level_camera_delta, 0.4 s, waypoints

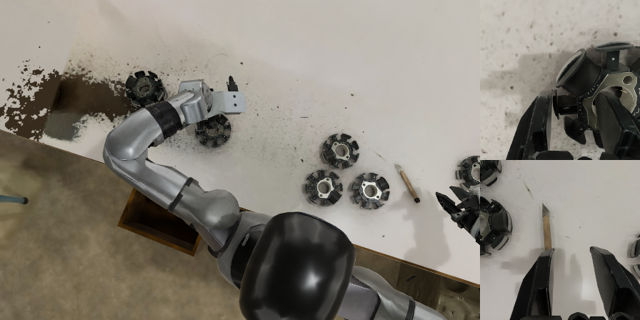R 434 733 64, -24 71 66, 94 1 34, 29. L -71 801 250, 13 99 0, 7 -1 -100, 32. Camera 818, -1 98 18, 100 1 0

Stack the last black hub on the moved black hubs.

R499500501500500500501 L522469493499500500468
